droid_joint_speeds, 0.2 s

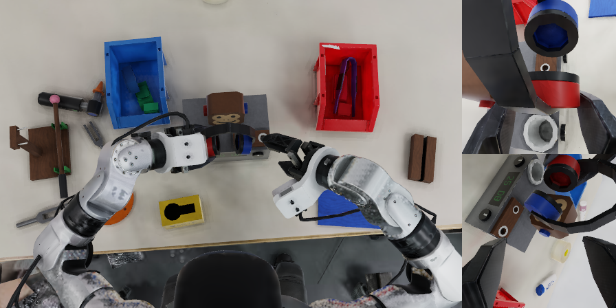R joints -51 -76 14 -27 6 -4 61, 284 -80 206, 45 62 -64, 43 48 77, 61. L joints -59 55 -25 -18 -24 43 -54, 314 34 157, 31 -74 -60, -94 -12 -33, 46. Camera 89 -1 922, 26 0 -97, -2 -100 0

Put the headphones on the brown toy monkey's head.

[-0.21, 0.31, 0.15, 0.37, 0.61, 0.86, 0.19, 0.26, -0.01, 0.01, 0.00, 0.01, 0.00, 0.00, -0.01, 0.62]
